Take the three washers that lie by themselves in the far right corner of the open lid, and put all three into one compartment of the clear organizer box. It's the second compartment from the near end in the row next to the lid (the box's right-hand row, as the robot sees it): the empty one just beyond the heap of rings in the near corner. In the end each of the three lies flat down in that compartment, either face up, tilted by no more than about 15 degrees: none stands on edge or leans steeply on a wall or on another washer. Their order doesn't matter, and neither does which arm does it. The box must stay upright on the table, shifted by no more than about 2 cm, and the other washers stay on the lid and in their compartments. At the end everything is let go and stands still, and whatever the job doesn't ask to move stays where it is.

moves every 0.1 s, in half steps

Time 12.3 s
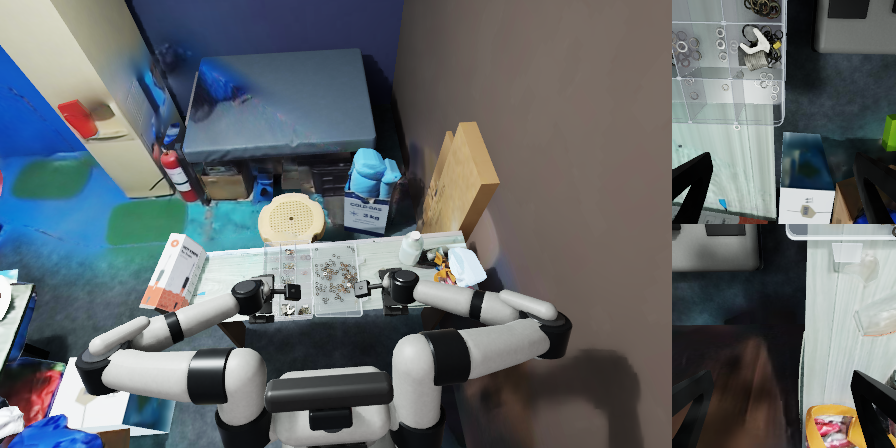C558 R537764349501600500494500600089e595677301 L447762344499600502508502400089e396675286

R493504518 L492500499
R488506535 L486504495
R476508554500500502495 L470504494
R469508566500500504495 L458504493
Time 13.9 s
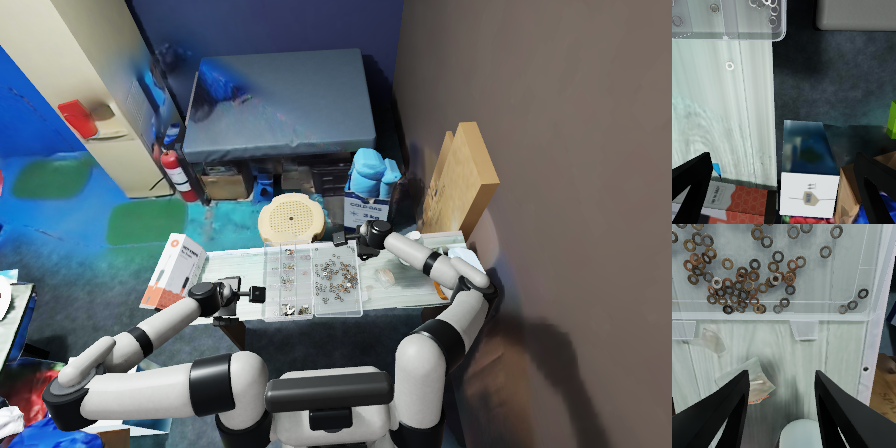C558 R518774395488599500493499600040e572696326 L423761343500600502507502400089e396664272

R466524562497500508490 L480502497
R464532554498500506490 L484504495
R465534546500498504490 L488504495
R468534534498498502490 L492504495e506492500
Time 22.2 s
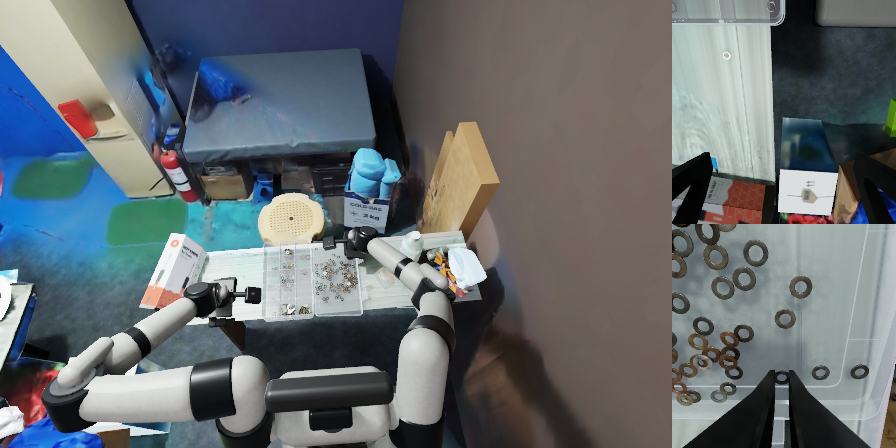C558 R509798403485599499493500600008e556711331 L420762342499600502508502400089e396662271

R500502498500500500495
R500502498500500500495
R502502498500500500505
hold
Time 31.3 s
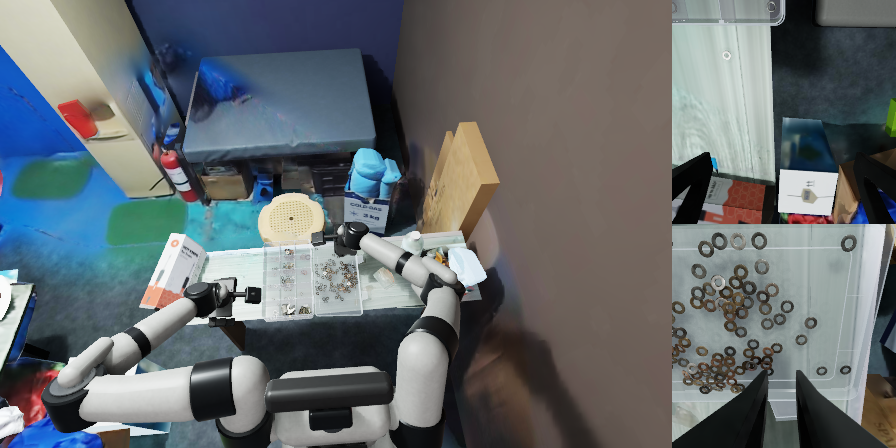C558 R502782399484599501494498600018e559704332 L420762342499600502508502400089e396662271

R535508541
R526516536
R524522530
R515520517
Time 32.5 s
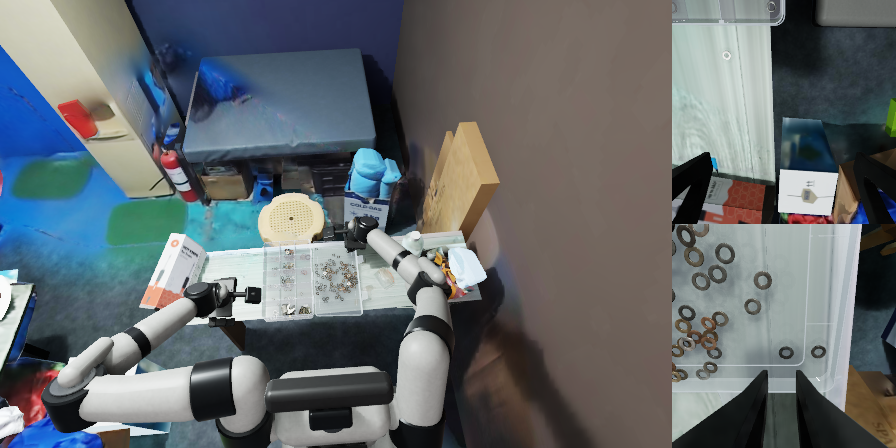C558 R509792408485599499493500600018e553708333 L420762342499600502508502400089e396662271

R494508502
R494510502
R494506500
R494502500
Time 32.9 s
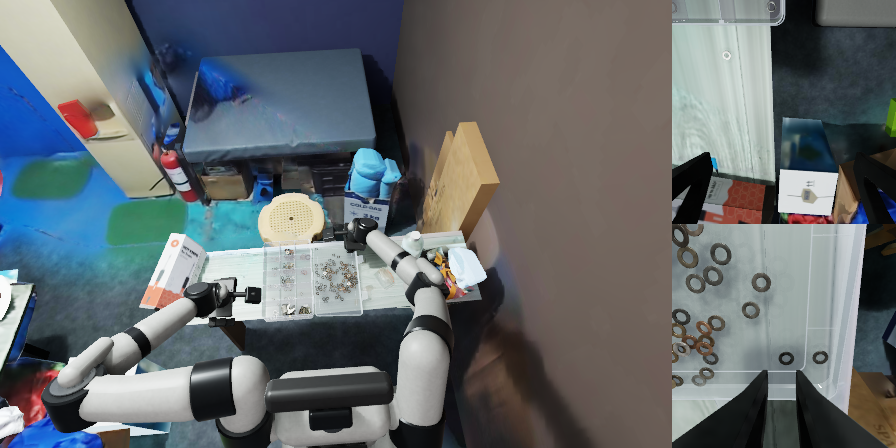C558 R509793408485599499493500600018e552708333 L420762342499600502508502400089e396662271

R494498502
R494498502
R494498502
R496498502
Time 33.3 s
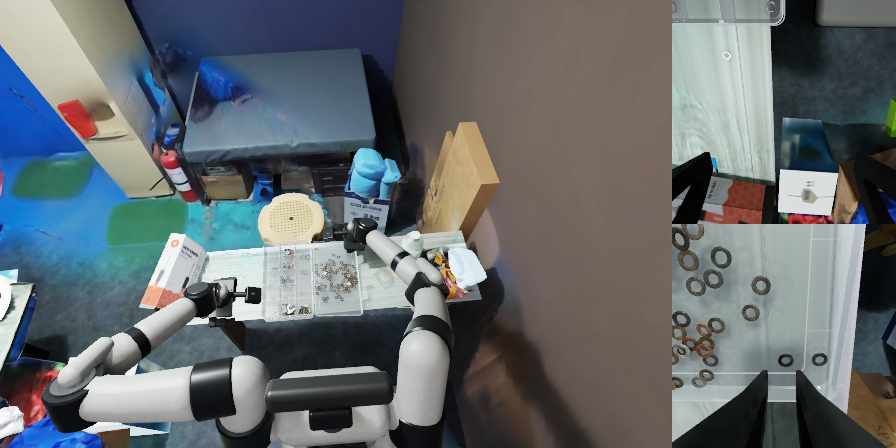C558 R508793408484599499493500600018e551708333 L420762342499600502508502400089e396662271

hold
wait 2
R500504502498498498500
R500510504
R498514502
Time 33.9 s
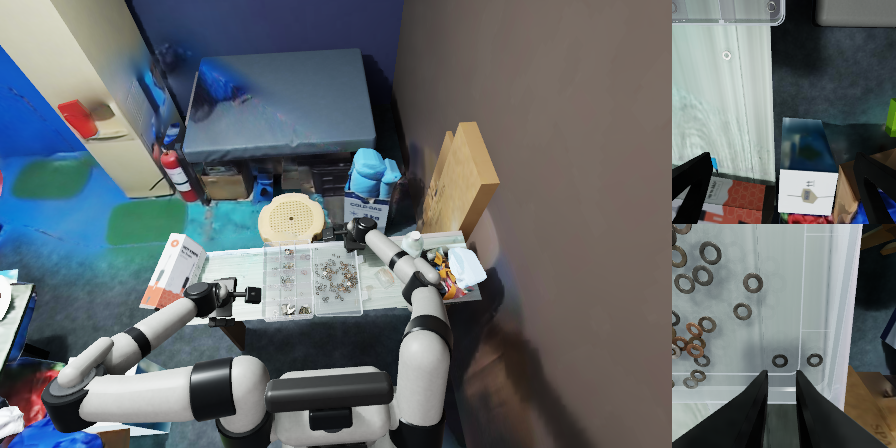C558 R509794409485599499493499600018e550709334 L420762342499600502508502400089e396662271

R494512498
R496514496
R498512496
R498510498
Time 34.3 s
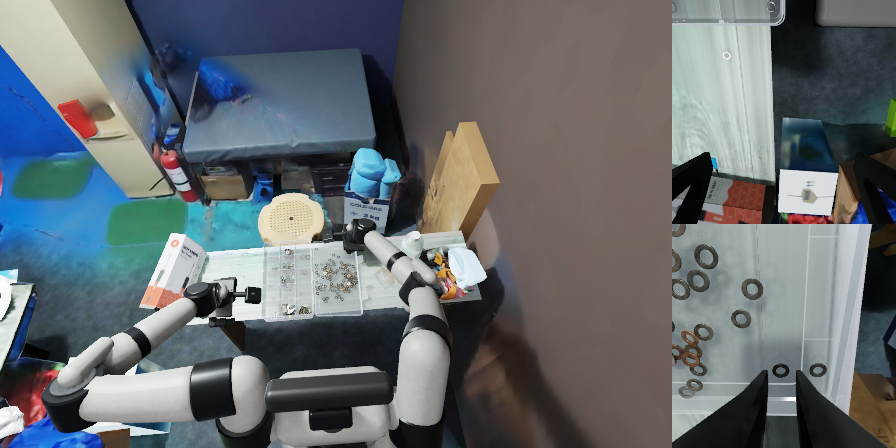C558 R508797409485599499492500600018e548710334 L420762342499600502508502400089e396662271

R496510498
R498508498
R498506498
hold
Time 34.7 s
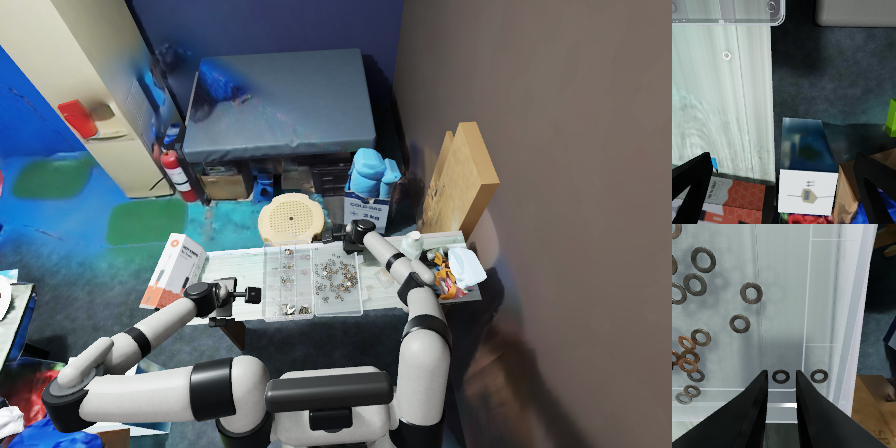C558 R508798409485599499492500600018e547710334 L420762342499600502508502400089e396662271

R500504500500500500495
R500504498500500500495
R500504498500500500492
R500504498500500500493
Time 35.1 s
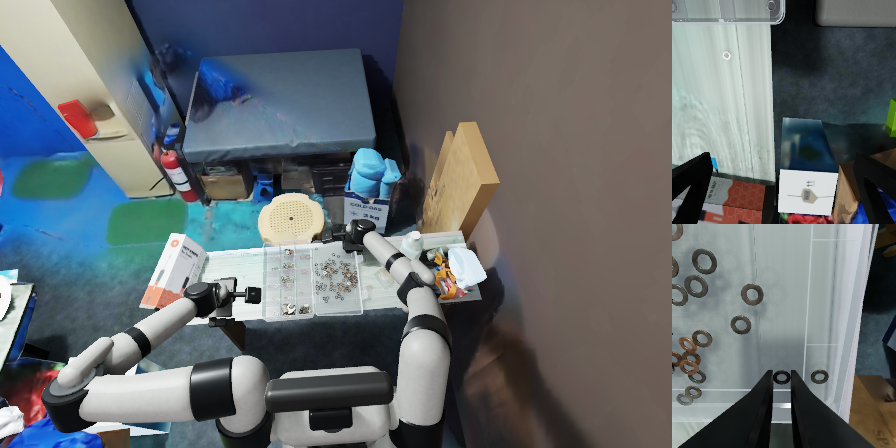C558 R507798409485599499492500600010e547710334 L420762342499600502508502400089e396662271

R502504498500500500494
R500502498500500500495
R502502498500500500495
R500502498500500502495
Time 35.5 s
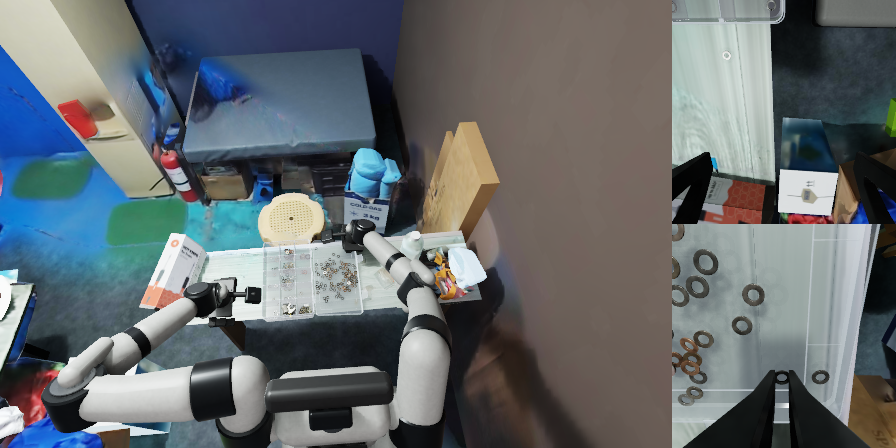C558 R507798409485599499492500600008e547710334 L420762342499600502508502400089e396662271

R498502498500500502505
hold
hold
hold
R502490500
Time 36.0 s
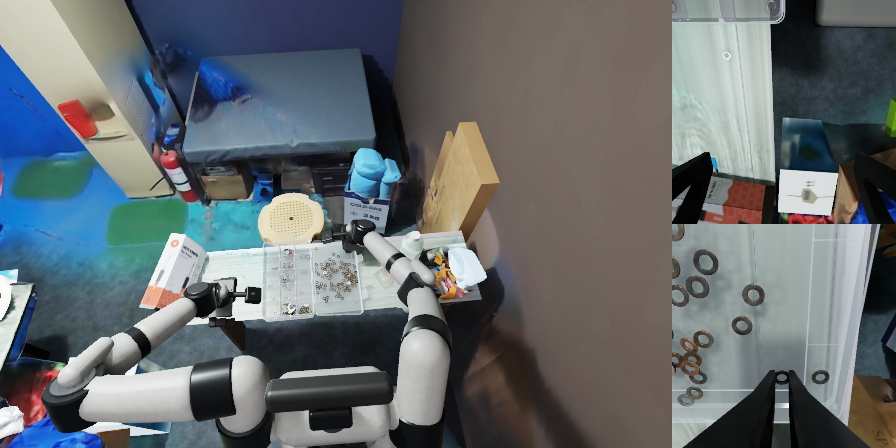C558 R507798409485599499492499600008e548710334 L420762342499600502508502400089e396662271

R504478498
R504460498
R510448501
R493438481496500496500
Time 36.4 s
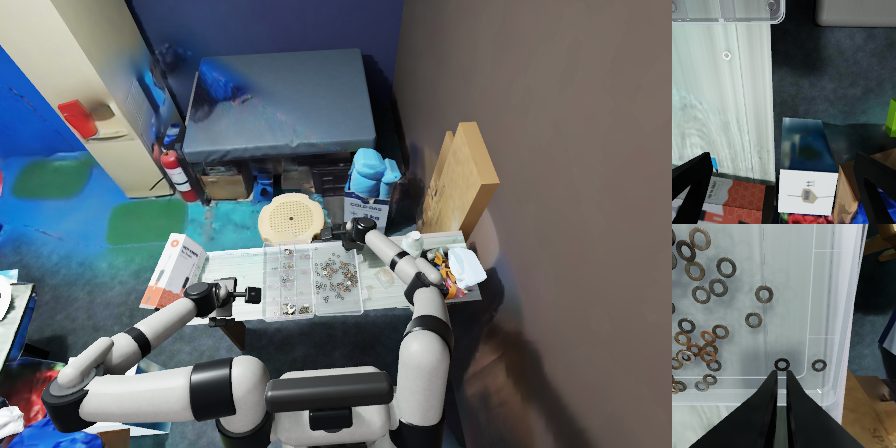C558 R507791408484599500492499600004e551708333 L420762342499600502508502400089e396662271

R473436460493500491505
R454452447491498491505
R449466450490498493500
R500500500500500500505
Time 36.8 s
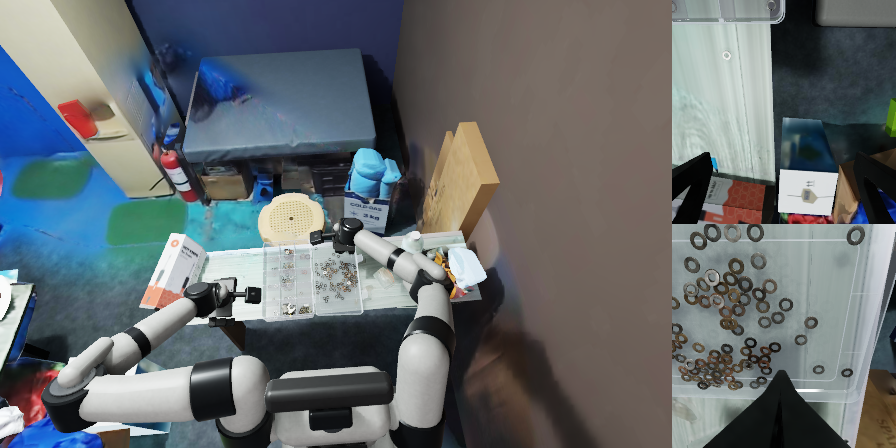C558 R500784400489599495491504599000e553704334 L420762342499600502508502400089e396662271

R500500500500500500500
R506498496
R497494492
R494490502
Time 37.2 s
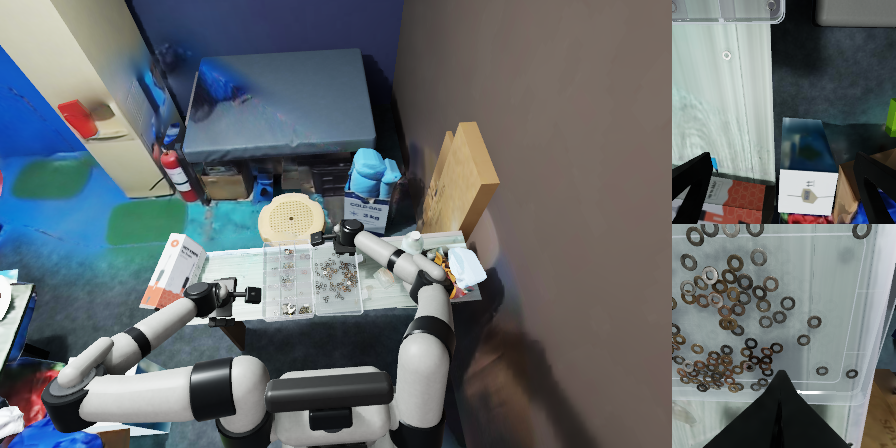C558 R501786400490599495492504600000e553705333 L420762342499600502508502400089e396662271

R496492500
R496492500
R503492510500500502518
R513496519500500502518
R524502532502498504514
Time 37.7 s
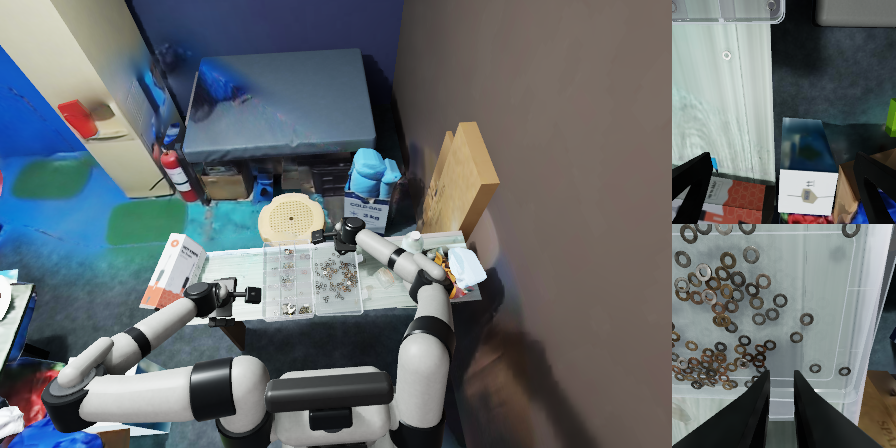C558 R502785402489599496491503600016e553704334 L420762342499600502508502400089e396662271

R528504536504498504500
R526504532
R513506517502500502500
R501512508
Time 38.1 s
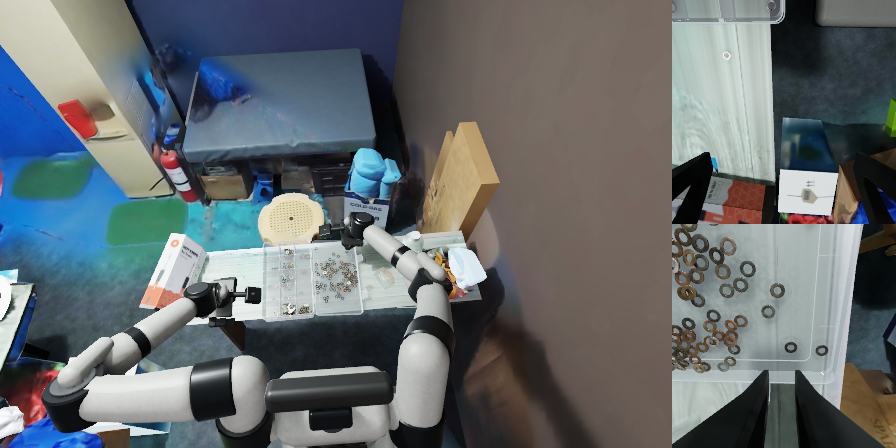C558 R507786407487599497491502600016e553704334 L420762342499600502508502400089e396662271

R498518506502498504500
R500520506
R504518506
R502512506
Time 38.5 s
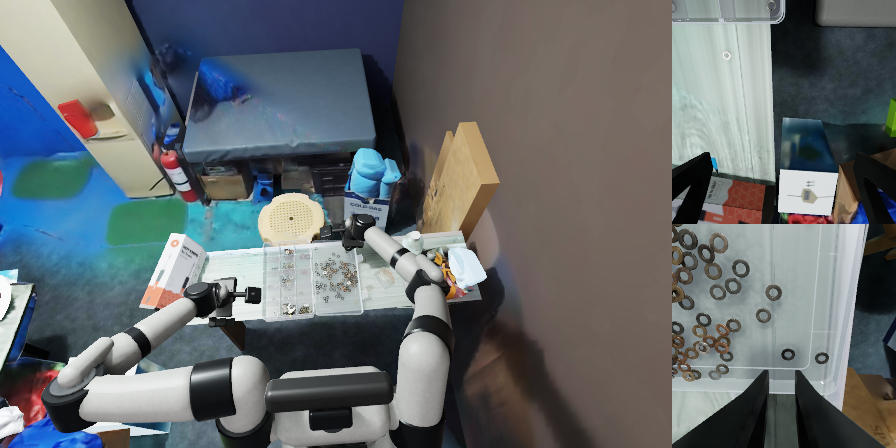C558 R507789408485599497491502600016e552706334 L420762342499600502508502400089e396662271

R498508506504500502500
R496510504
R498512502
R498510502
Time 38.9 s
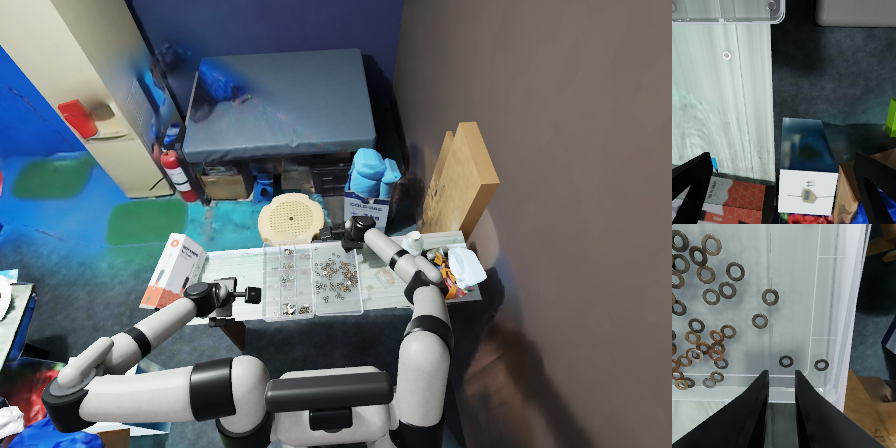C558 R506792408484599498491501600016e551707334 L420762342499600502508502400089e396662271

R498506504
hold
hold
hold
hold
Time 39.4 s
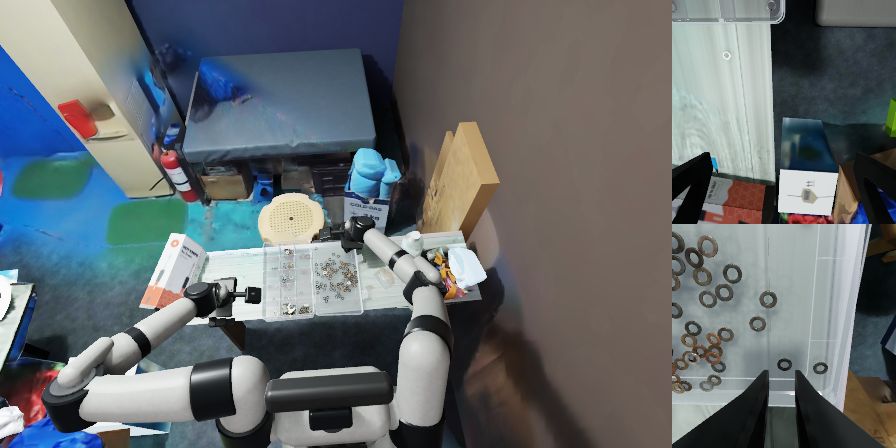C558 R506792408484599498491500600016e550708334 L420762342499600502508502400089e396662271

hold
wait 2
R506502500
R512506501
R512512501
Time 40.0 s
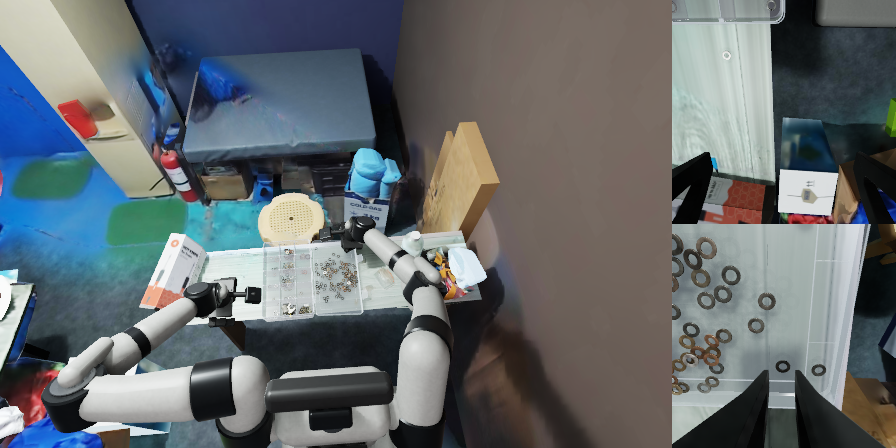C558 R506792408484599499490500599016e550708334 L420762342499600502508502400089e396662271

R506518500
R504514498
R494510498
R494508500
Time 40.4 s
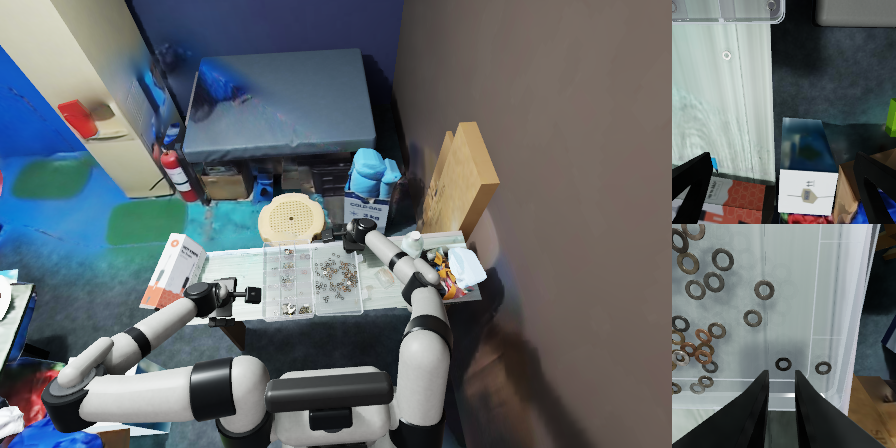C558 R507795408484599499491500600016e550709334 L420762342499600502508502400089e396662271

R494510500
R498510500
R500508500
R498508500
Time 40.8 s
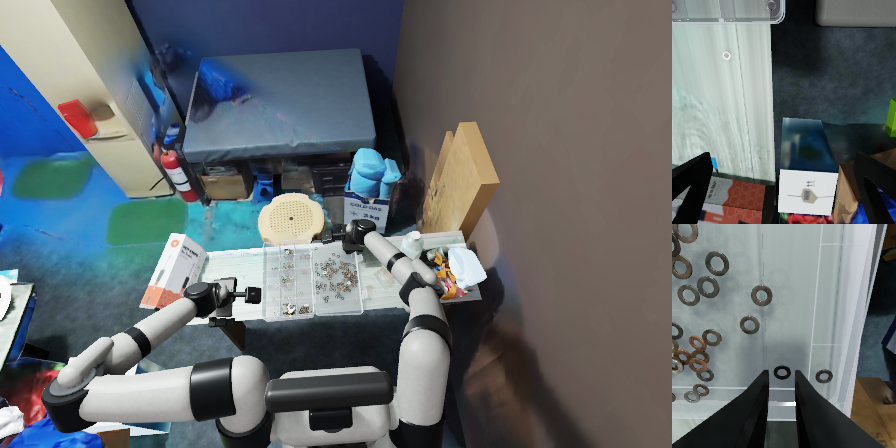C558 R507797409484599499491500600016e548710334 L420762342499600502508502400089e396662271

R496506500
R498506500
hold
R498504498500500498495
